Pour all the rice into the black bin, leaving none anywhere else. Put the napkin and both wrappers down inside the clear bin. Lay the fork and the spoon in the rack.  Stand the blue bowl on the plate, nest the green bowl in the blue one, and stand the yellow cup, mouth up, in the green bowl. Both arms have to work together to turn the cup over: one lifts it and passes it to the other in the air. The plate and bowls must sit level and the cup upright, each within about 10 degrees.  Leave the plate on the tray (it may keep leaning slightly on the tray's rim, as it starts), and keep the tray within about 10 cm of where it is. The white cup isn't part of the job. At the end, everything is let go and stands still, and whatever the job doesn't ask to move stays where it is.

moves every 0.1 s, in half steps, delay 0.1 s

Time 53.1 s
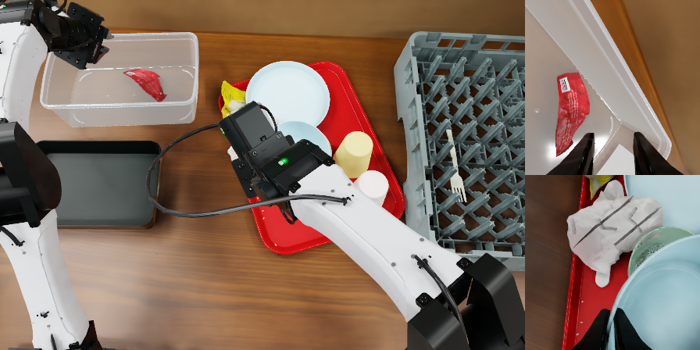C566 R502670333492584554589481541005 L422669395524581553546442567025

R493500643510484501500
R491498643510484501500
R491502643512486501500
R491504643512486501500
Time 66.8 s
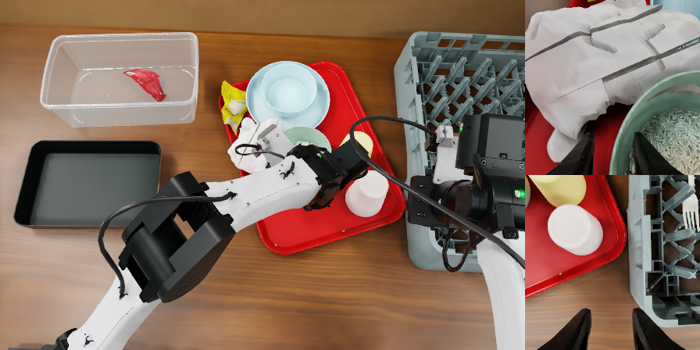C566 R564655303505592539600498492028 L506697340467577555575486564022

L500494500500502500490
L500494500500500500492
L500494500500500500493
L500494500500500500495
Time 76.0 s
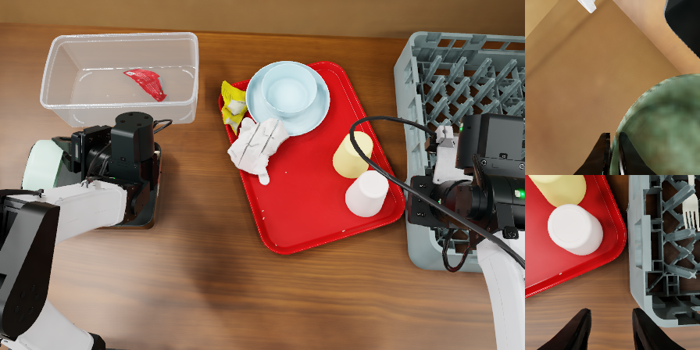C566 R564655303505592539600498492028 L406669337409510541479573435007

hold
hold
hold
hold
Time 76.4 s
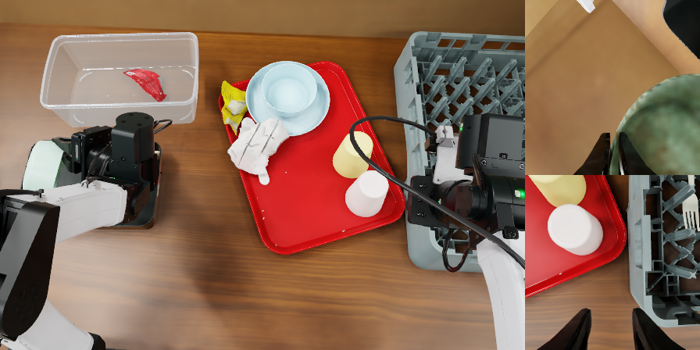C566 R564655303505592539600498492028 L406669337409510541479573435007

L496498502502500494500
L492496503501500490500
L486488507509500477500
L479476515516500467500
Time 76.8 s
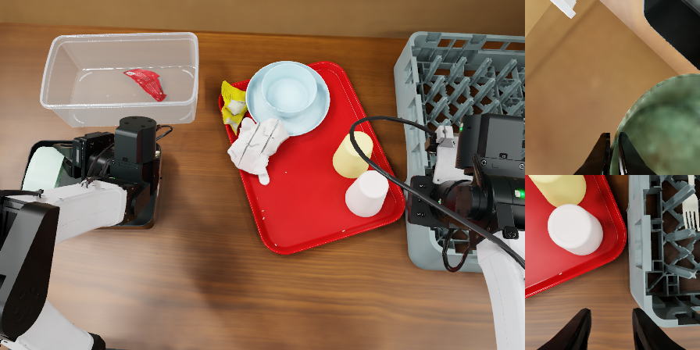C566 R564655303505592539600498492028 L406672334410515540479566428007

L475468524525500458500
L474470526527498454500
L474478526523500452500
L474482526521500449500
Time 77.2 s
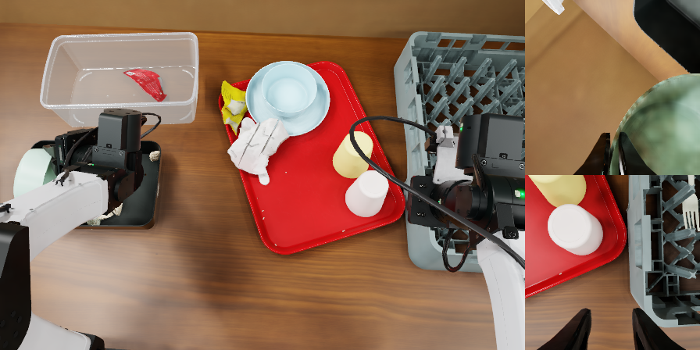C566 R564655303505592539600498492028 L402671333413530538494571429007

L472484526519500445500
L474482528518500441500
L482482529520500439500
L494482530520502439500
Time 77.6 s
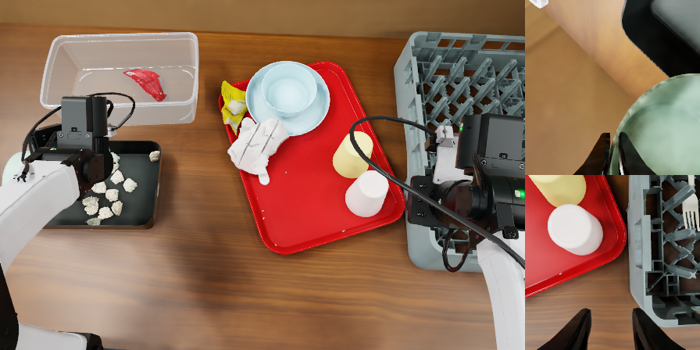C566 R564655303505592539600498492028 L396671333422552535514570430007

L502484530520502439500
L504482530518502439500
L527442540519502453500
L551400553520504469500
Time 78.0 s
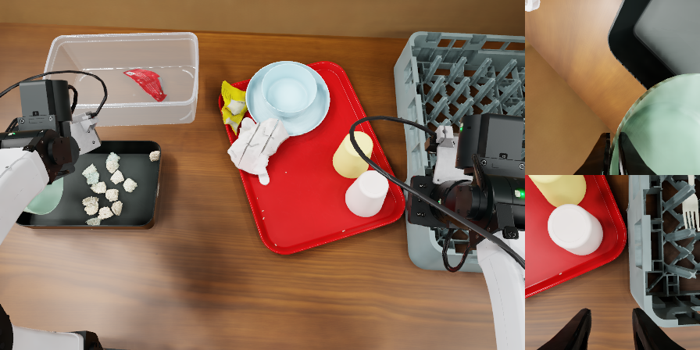C566 R564655303505592539600498492028 L396671332438571533535563430007

L579398571526500466500
L599418578527494458500
L615458579525490448500
L627484582522488442500
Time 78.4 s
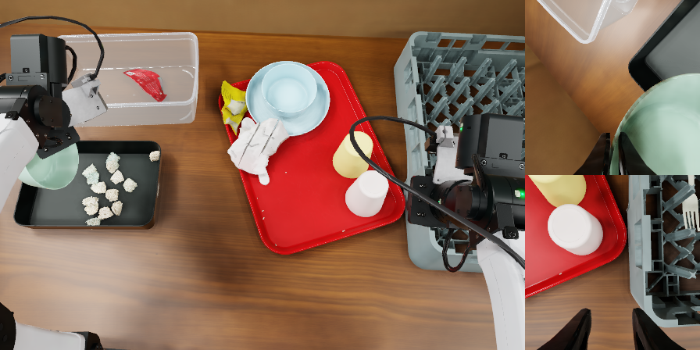C566 R564655303505592539600498492028 L410657341449577539545562436007

L635496582522486440500
L639498581520486441500
L641500579518486441500
L643502579518486441500
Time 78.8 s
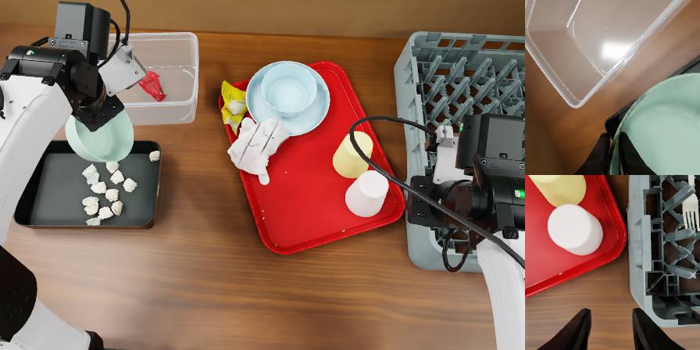C566 R564655303505592539600498492028 L431657353467584543562554443007

L643504577516486441500
L645504575514486441500
L645502577514486441500
L645500579514488441500
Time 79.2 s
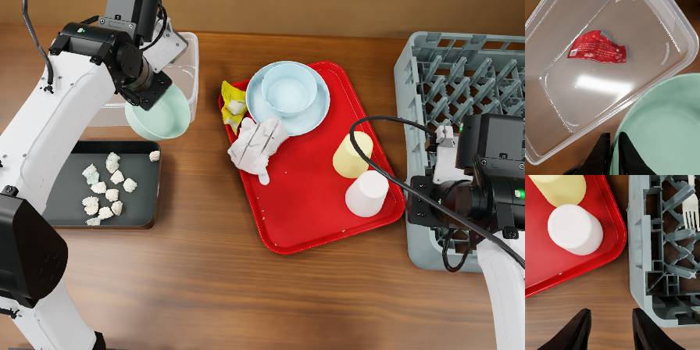C566 R564655303505592539600498492028 L452659364485587547577540451007

L645500579514488441500
L645500577514490441500
L647506573512490441500
L647508571510490441500
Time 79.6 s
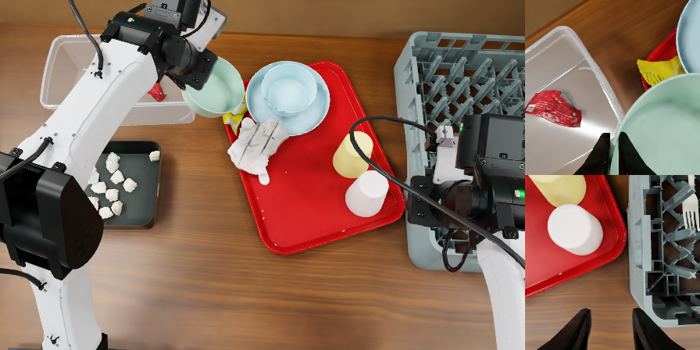C566 R564655303505592539600498492028 L474660376504584555588523459007

L641518569510490439500
L634524566510490439500
L616540553507494449500
L601552546504496462500
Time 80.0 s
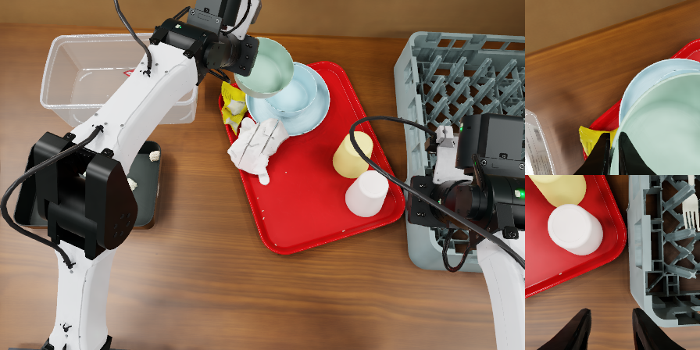C566 R564655303505592539600498492028 L495665387521576562594502466007

L570548530500500474500
L545540521499502484500
L525514514501502488500
L517498515503504490500
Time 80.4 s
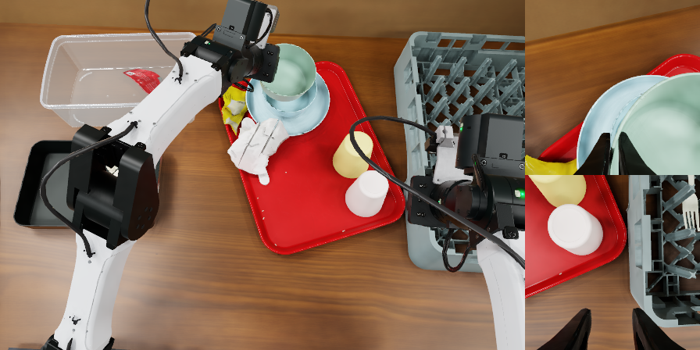C566 R564655303505592539600498492028 L502674389525575561595494468007

L517492513503504492500
L515494511503506492500
L515494511503506492500
L515494511504506494500
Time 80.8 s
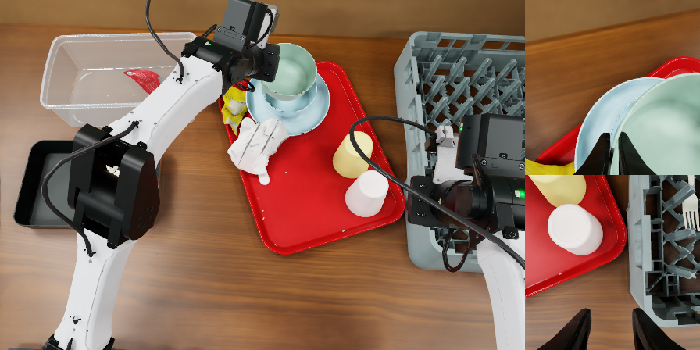C566 R564655303505592539600498492028 L502674389527574562594493468007

L510498507502504496500
L506496508
L504496506
L502494504
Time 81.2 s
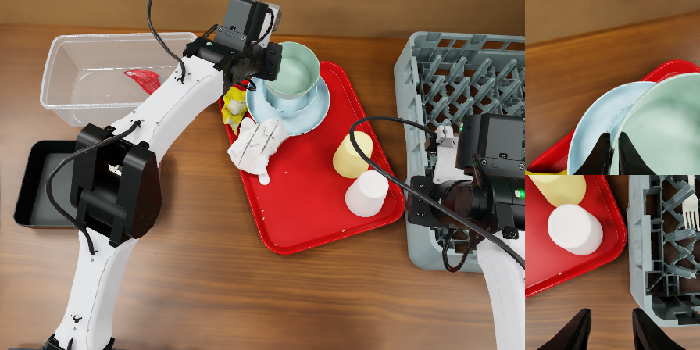C566 R564655303505592539600498492028 L504674390529574561594491466007

L498496502
hold
hold
L500518500
L502536500
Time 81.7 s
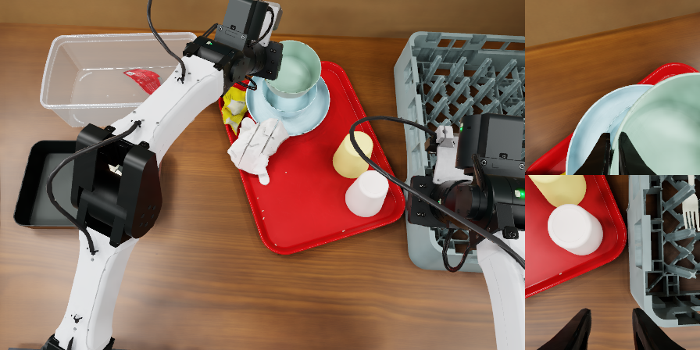C566 R564655303505592539600498492028 L504673391530572563594491466007

L500556496
L495582486490500505500
L493588484488500507500
L491582485488500507500
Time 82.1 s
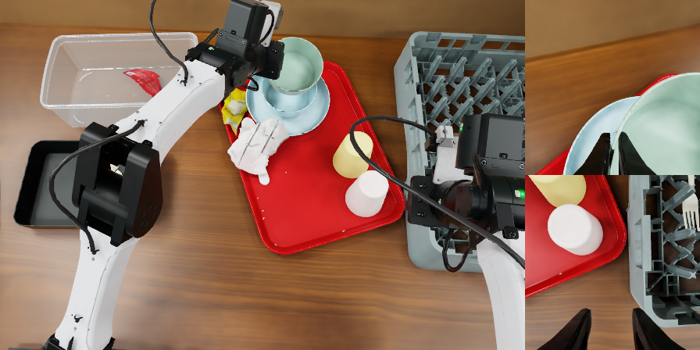C566 R564655303505592539600498492028 L505677393531570565593491466007

L491562485490500505500
L491546485492500504500
L491536487492500504500
L491532487492500504500
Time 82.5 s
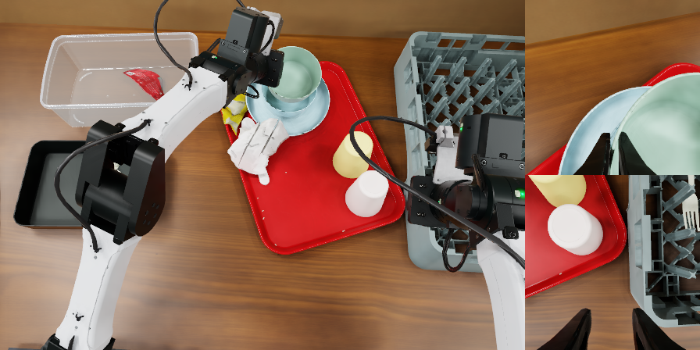C566 R564655303505592539600498492028 L505681392531570564593491466007

L493530486492500504500
L493532486492500504500
L493528488492500503500
L493520490
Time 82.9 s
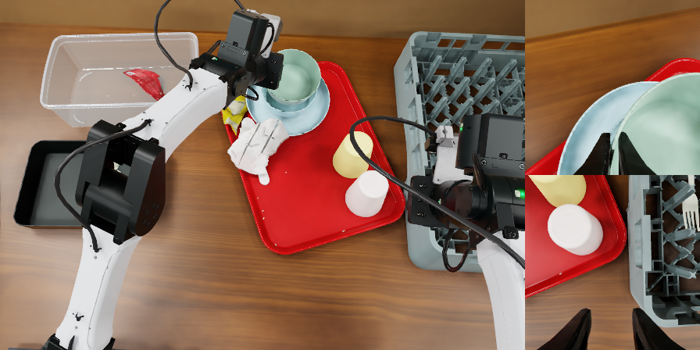C566 R564655303505592539600498492028 L505683391530572563594491466007

L496512494
L498506496
hold
hold
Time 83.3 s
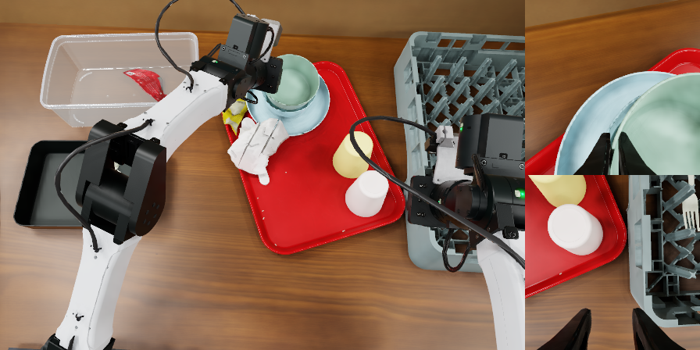C566 R564655303505592539600498492028 L505684391530573562593491466007

L500500500500500500516
L500498500500500500516
L500500500500500500510
hold
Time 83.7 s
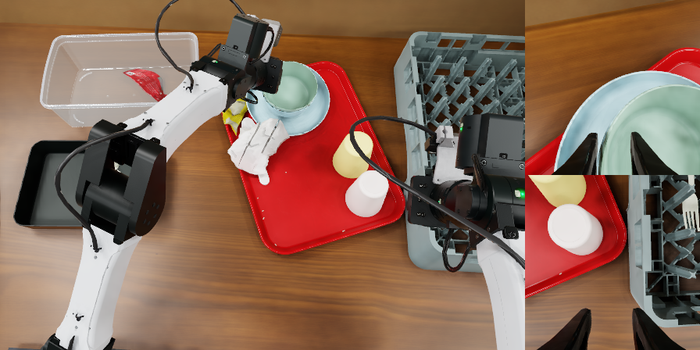C566 R564655303505592539600498492028 L505685390530573562593491465022

hold
hold
L498480496
L495460490
L493430486
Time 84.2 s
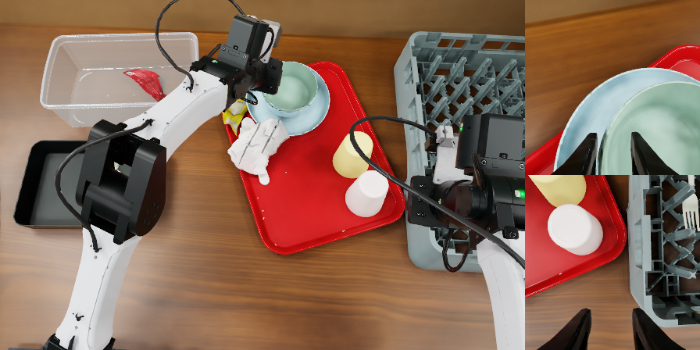C566 R564655303505592539600498492028 L504686389529575559594491466022

L493398488508500497500
L496378494512500495500
L498370502516500493500
L501388508518500493500
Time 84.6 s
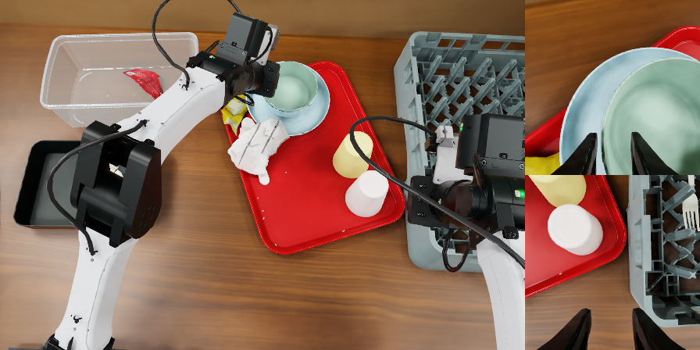C566 R564655303505592539600498492028 L502682385527578556594492466022

L503406512518500493500
L503418512516500493500
L503422512516500493500
L505422512516500493500
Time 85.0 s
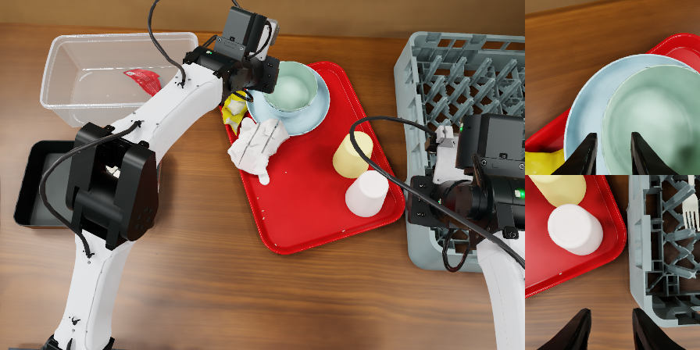C566 R564655303505592539600498492028 L502680385528578557594491466022

L505428510514500495500
L505444510512500495500
L500474506
hold
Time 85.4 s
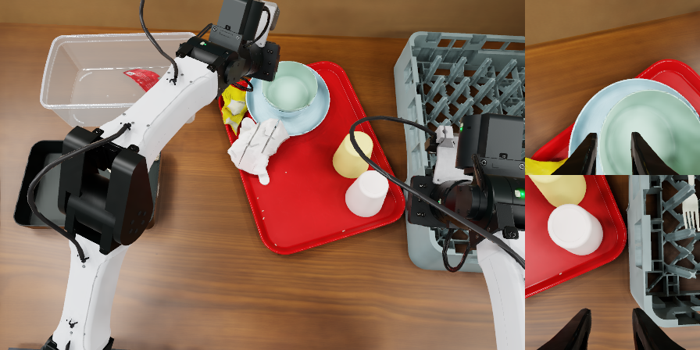C566 R564655303505592539600498492028 L503668387530572562593491465022

L500514500
L500514500
L500514500
L498514500
L500514500
L500514500
L498514500
L498514500
L500514500
L499520484492502506508
L498524470489506511508
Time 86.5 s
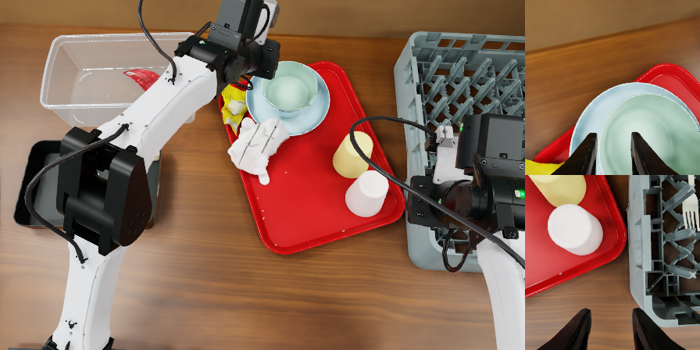C566 R564655303505592539600498492028 L503668387530572562593491465026

L496532444481512521520
L497534422478518527517
L502530408478524531526
L504516404480526533518
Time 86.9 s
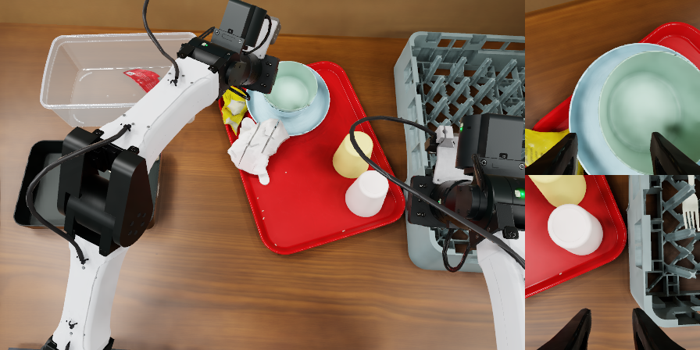C566 R564655303505592539600498492028 L501678377524584548591497459055

L502502408482528533526
L498498412484526533519
L497502422486524529523
L498508430488522527514
